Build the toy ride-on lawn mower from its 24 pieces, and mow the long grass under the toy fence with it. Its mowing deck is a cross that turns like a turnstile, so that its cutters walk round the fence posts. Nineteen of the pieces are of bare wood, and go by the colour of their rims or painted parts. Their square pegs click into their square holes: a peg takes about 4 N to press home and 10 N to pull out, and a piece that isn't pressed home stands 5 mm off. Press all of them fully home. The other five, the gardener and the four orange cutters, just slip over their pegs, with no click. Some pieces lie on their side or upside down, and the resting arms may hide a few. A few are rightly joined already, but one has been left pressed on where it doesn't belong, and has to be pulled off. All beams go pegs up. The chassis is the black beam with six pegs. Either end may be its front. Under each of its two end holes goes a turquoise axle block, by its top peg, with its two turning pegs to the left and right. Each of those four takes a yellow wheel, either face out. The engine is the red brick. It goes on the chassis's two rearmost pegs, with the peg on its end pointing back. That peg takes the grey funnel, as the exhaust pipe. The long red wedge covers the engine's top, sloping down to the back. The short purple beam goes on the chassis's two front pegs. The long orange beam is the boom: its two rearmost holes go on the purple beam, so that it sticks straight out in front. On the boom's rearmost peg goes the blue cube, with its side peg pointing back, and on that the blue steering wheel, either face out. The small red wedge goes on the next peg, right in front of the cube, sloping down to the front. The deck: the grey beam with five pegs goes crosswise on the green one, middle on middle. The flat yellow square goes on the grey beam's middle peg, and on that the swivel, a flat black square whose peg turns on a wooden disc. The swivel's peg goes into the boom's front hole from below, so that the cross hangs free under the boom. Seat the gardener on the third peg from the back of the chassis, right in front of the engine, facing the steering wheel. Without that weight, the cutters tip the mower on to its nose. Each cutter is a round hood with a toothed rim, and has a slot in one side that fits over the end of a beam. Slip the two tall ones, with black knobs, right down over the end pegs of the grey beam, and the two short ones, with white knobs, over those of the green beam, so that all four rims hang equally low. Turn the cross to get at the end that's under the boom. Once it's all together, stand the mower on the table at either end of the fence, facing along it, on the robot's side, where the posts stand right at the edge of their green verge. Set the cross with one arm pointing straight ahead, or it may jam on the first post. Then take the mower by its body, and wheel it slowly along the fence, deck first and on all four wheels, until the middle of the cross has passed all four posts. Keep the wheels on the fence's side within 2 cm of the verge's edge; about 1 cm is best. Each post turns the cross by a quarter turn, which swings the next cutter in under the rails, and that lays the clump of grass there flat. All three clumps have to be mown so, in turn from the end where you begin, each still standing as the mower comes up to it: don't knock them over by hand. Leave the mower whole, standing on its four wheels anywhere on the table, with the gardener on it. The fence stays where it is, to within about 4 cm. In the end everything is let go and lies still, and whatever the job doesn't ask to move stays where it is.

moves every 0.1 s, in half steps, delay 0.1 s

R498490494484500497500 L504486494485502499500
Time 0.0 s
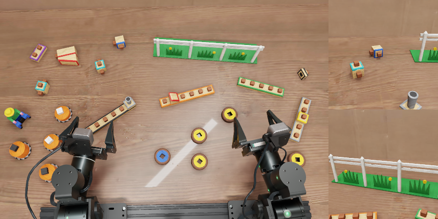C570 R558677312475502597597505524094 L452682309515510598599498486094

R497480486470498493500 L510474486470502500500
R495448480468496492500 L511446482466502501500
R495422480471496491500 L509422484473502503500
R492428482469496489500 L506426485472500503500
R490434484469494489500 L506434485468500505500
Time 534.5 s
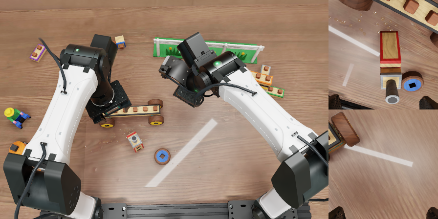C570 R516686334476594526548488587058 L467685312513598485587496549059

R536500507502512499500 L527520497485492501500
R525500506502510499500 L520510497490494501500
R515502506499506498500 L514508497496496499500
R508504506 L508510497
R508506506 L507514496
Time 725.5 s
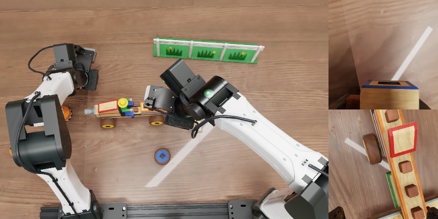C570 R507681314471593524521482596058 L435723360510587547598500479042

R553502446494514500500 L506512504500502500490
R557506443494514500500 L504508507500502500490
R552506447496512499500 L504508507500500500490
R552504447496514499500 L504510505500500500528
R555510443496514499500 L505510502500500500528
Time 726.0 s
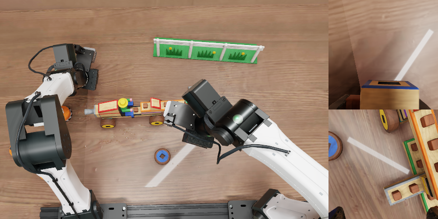C570 R518680303471593525527483595058 L435722362510586550598501479046

R552514448494514500500 L504512501498500501523
R543522458496514499500 L506514498
R535536465494514500500 L505514496
R524532477495510498500 L497504486
R509518490496508499500 L492494475496498499500
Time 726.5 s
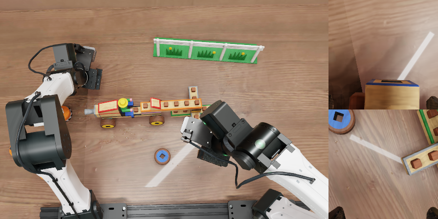C570 R527685293473593524533485593058 L435722362510586550598501479069

R500506500 L492474469
R500504500 L488450470
R500504500 L490426478498490501500
R500504500 L495408491496482501500
R500504500 L498410507494470502500
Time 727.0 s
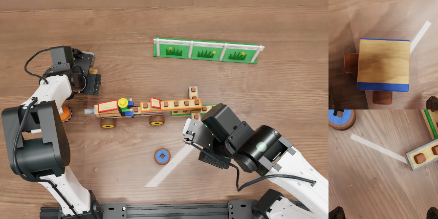C570 R528685293473593525535486593058 L435719352511591540598496482069

R500504500 L494412527495458504500
R500504500 L500424530494452506500
L503438527494448508500
L504454524494444513500
L505470520490442514500
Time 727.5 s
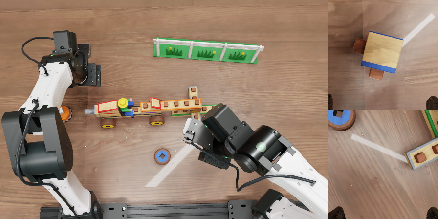C570 R528685293473593524536486592058 L437709354501595532600497507069

L504482518489440517500
L503488516492440520500
L502486518498440524500
L505482520500440525500
L505482520503440528500
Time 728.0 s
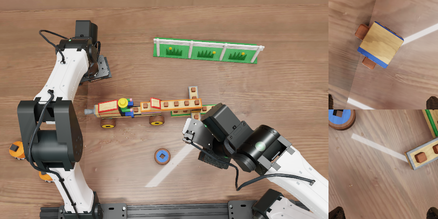C570 R528685293473593524535486592058 L442708354484597518592508538069

L504482518507442532500
L504482518512444534500
L504482518515444537500
L504480518520446540500
L505480520524448540500
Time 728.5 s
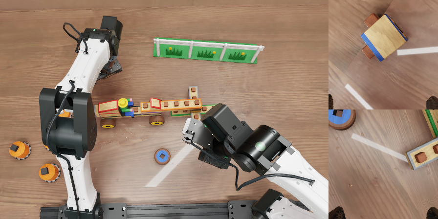C570 R528685293473593524535486592058 L446709354463592509574524563069

L505480520529450541500
L505478520533454542500
L506478519538456542500
L506476519540460543500
L509478520546464543500
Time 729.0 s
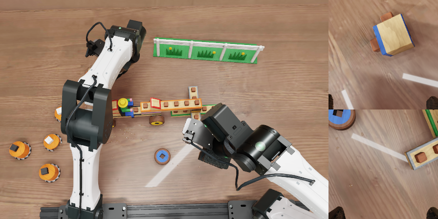C570 R528685293473593524535486592058 L450709354442581506549529582069

L509480520548468543500
L508480518550472542500
L507482521554474541500
L503494522555478536500
L501502523551482533500
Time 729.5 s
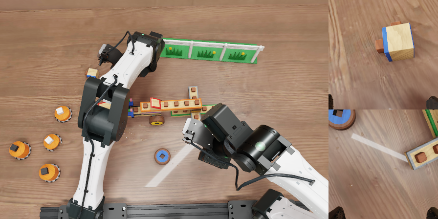C570 R528685293473593524535486592058 L452710355424564511528517595069

L498504520544486529500
L491502518533492523500
L489496517525496517500
L484492514517500513500
L480498509509500514500
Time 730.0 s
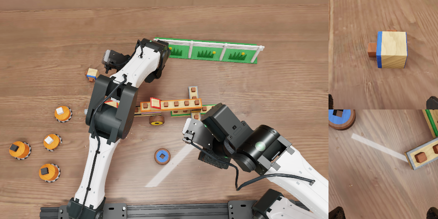C570 R528685293473593524535486592058 L452713357418555516520501598069

L479498507506500513500
L482498508506502513500
L482498504504500511500
L482494502502500512500
L482492504501500510500
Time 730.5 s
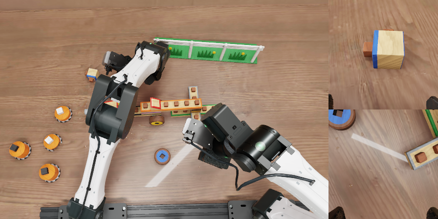C570 R528685293473593524535486592058 L452714357418554518521499598069

L482492504501500510500
L484492503501500510500
L484492503501500510500
L488494502501500510500
L492498501500500506500
L496500501
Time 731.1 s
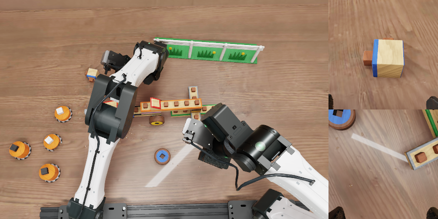C570 R528685293473593524535486593058 L450713358416550518521500598069

hold
hold
hold
hold
L473512503
L447522505500498500500
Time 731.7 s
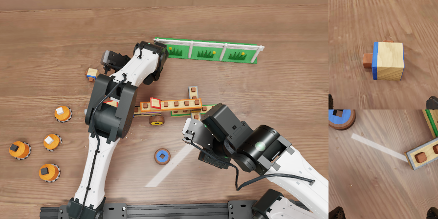C570 R528685293473593524535486593058 L449714358416550519520497598069

L445516500
L448508501492500503500
L463506508
L469504508498506501500
L470502504496506501500
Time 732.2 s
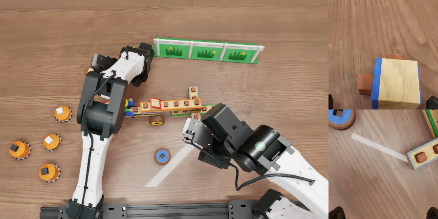C570 R528685293473593524535486593058 L438722359415550516517498599069

L475496502494506502500
L480494503496504499500
L483498499494502496500
L485500499494502494500
L490502497494502494500
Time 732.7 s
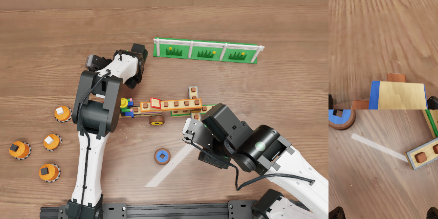C570 R528685293473593524535486593058 L433723360413546517518500598069

L496502495493502492500
L500502494495502491500
L508502497497504491500
L511500501497504491500
L516500503496504489500
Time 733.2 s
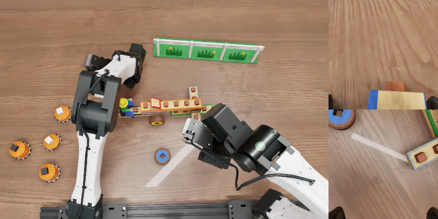C570 R528685293473593524535486593058 L432723360412545517519500598069

L516500503498504488494
L516500505500504487494
L516500503498504488500
L515498501496504489500
L516498503498504488500
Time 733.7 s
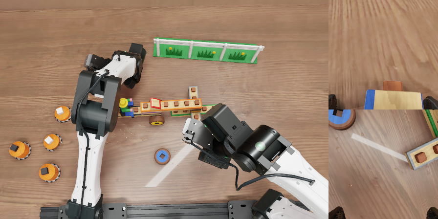C570 R528685293473593524535486593058 L432723361413545518519499598063

L516500503498504488500
L515498501499502490494
L513498500499502492494
L507500502
L504500499
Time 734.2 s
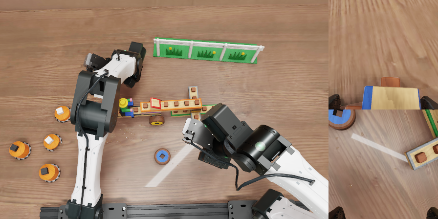C570 R528685293473593524535486593058 L434723361415549518520500598058

hold
hold
L500498500501500502495
L500500500501500502495
hold
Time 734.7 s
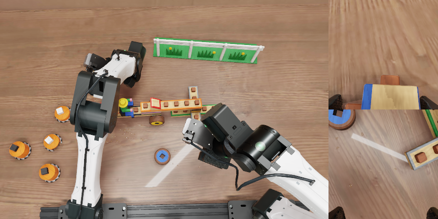C570 R528685293473593524535486593058 L434723361415550518520499598054

L497498499
L497500499
L500500500
L500498500499500503460
L498498501499500503460
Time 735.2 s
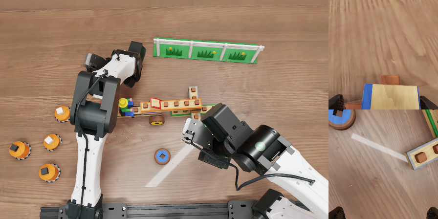C570 R528685293473593524535486593058 L434723361415550518520499598042

L498498501501500502460
L498498501501500502460
L498498501499500503460
hold
hold
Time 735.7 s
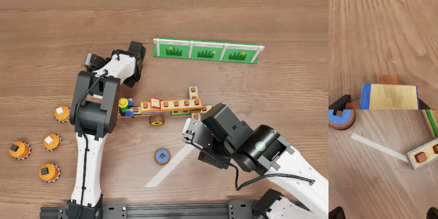C570 R528685293473593524535486593058 L434723361415550518520499598042

hold
hold
R515490512500512500500 L501480508504500501490
R532480525500524500500 L503460514508500499490
R548478536499536503500 L498440513509498497490
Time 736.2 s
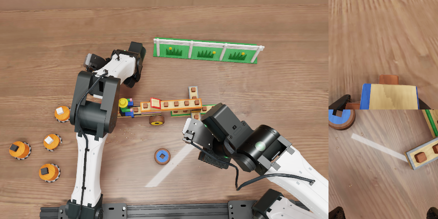C570 R529686294475594524538487592058 L433723360415550517520501598042

R553474545501542504500 L495420516511496494490
R554474547502544506500 L497396516509494484490
R553476545504544505500 L503382514509494476490
R536476532504532505500 L501408516512494479490
R530478526504526505500 L498412518514492478490
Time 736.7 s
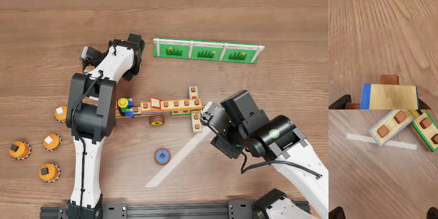C570 R540685301482594528560488579058 L435709359418556514519504598043

R532480527504526505500 L495414510509492478490
R537482530504530505500 L497400510510490473490
R525482523504524505500 L497410516516492478490
R522488522504522505500 L498406518521492476490
R525494523504522505500 L497404510519492475490
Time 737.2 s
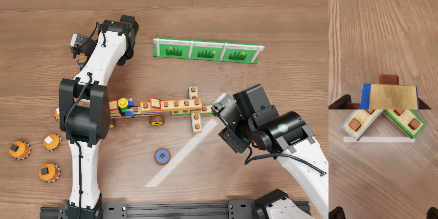C570 R546685304485594530571489570058 L435696359425565510516504599043

R529500524504526505500 L496394508520490472490
R522504516501520504500 L498412511520492478490
R515504506501512502500 L508412506523496475490
R509502501500508500500 L518412496524498471490
R507500502500506500500 L521408493523498469490
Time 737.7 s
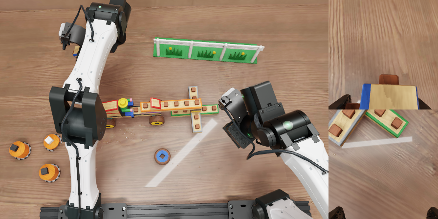C570 R549685307486593533576489564058 L436684359435575510513497599043

R507500502500506500500 L539418485521504470490
R505500502500506500500 L557440474516508471490
R505500502 L574462462507514472490
R504500501 L565480467503512478490
L567490462499514479490
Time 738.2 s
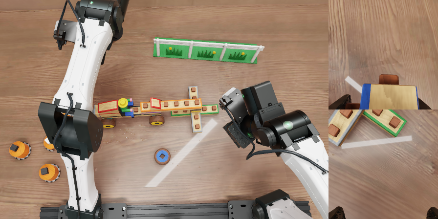C570 R549685308486593533578489562058 L445673354448584518516488598043

L567494456495514479490
L576490449494516477490
L561486462498514482490
L559488457497514480490
L560492448497514480490
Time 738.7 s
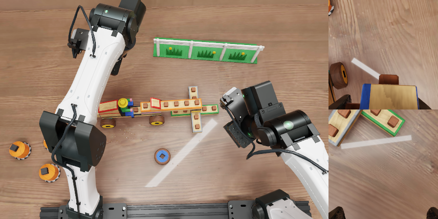C570 R550685308487593533578489561058 L457674346459590518524492597043

L571490442496516476490
L557488457499512479490
L555488456497512480490
L558494447491514480490
L569494436488518479490
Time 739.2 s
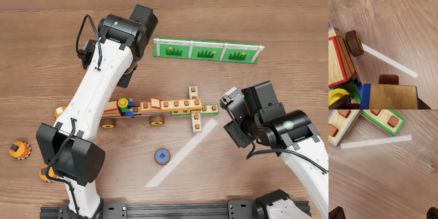C570 R550685308487593533578489561058 L468673336471594516532494594043

L553492450492512482490
L550492447494512481490
L552494440493514479490
L562492428494518475490
L550490447497512478490
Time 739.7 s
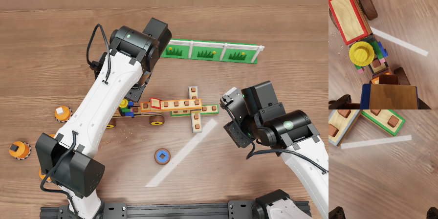C570 R550685308487593533578489561058 L479674324481598511542498591043

L549490445495512479490
L552496440492514477490
L560498427489518474490
L547494446492512477490
L546492442490512478490
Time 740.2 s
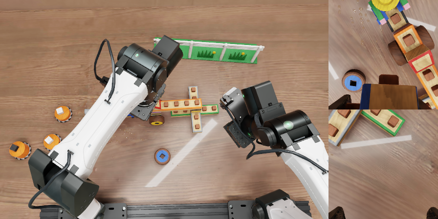C570 R550685308487593533578489561058 L487673313493600506550498586043

L547494433487514479490
L553496421482518479490
L541494442487512481490
L538500437487512479490
L539506428483512476490
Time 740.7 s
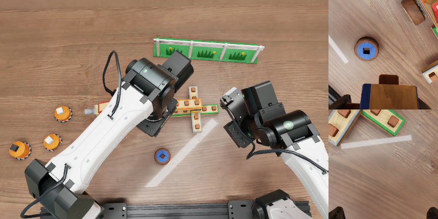C570 R550685308487593533578489561058 L494674302502600498558501582043

L546508417481514470490
L539532436481506468490
L529556454481498468490
L519574468478492472490
L512548475483494480490
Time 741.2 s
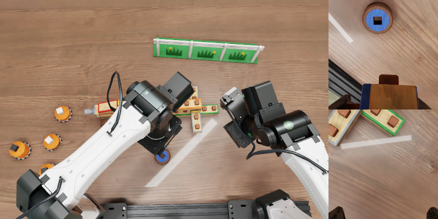C570 R550685308487593533578489561058 L500684291517598487562499579043

L507544485485492480490
L511554494488488477490
L504568494486486477490
L503550490485490482490
L505540490488492483490
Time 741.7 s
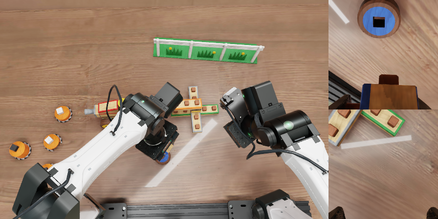C570 R550685308487593533578489561058 L501697289527594481556500583043

L509536495490492484490
L504538494489494487490
L503532497490494489490
L503530497490496491490
L505526496494496494490
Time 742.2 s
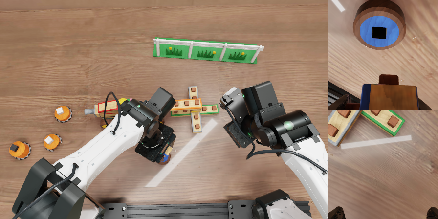C570 R550685308487593533578489561058 L501704289534592480554499584043

L505524496494498494490
L503522497494498496490
L503524497494498496490
L501524497494498496490
L501520497494498496490
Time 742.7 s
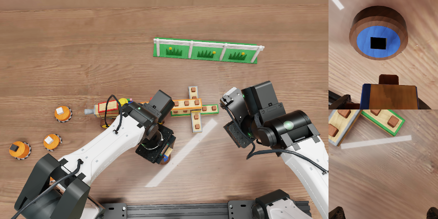C570 R550685308487593533578489561058 L501708289535592480554498584043

L501514497494498496490
L502508499494496496490
L502506499494496496490
L502506499494498496490
L504506499495498498490
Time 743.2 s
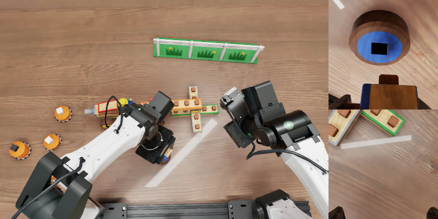C570 R550685308487593533578489561058 L501709289535591479553499585043

L504504499
L502502499
hold
hold
hold
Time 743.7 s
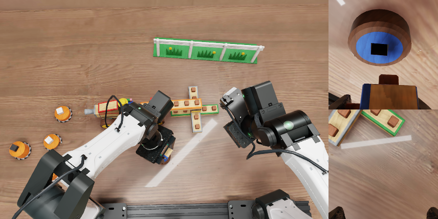C570 R550685308487593533578489561058 L502710289536591477553500585043

hold
L497506499498502501490
L493512498496506501490
L493514498494508502490
L493514498494510502490
L496512499496512501490
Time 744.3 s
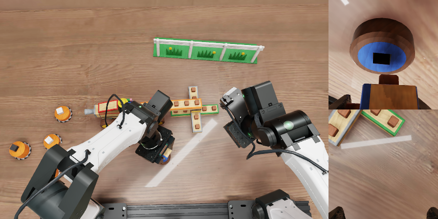C570 R550685308487593533578489561058 L501712288534590474555503584043

L496508501496512501490
L499500503500508500490
L503494508501506497490
L505488509503504497490
L505488509
